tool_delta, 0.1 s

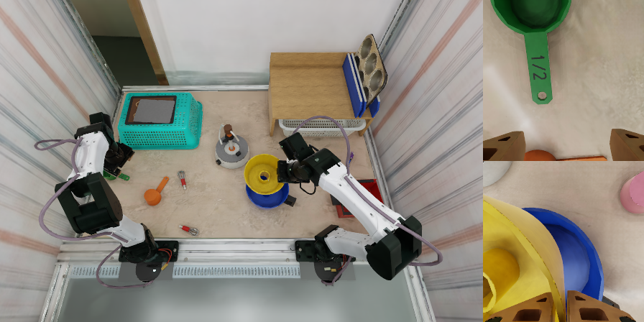R 135 804 389, -20 92 33, 98 21 3, 4. L -442 847 452, -11 99 11, 45 -5 89, 49. Camera 960, -1 88 48, 100 1 0

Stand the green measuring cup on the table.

R482509493495487505496 L510484508507508498499
